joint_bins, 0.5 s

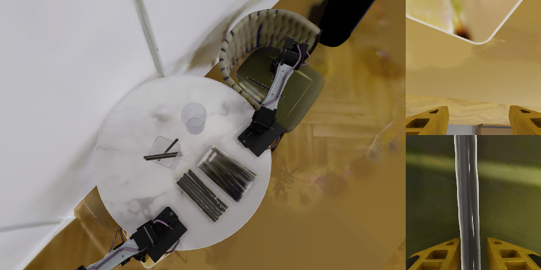R joints -69 166 91 8 -1 -1, 177 -769 -245, 15 -37 -92, -93 -38 0, 21. L joints 80 176 56 14 -25 56, -44 468 -307, -47 -18 -87, 35 -94 1, 51. Camera -45 82 1112, 18 -17 -97, -70 -71 0

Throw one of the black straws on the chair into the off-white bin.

128 122 124 126 128 127 16 128 128 128 128 128 128 140
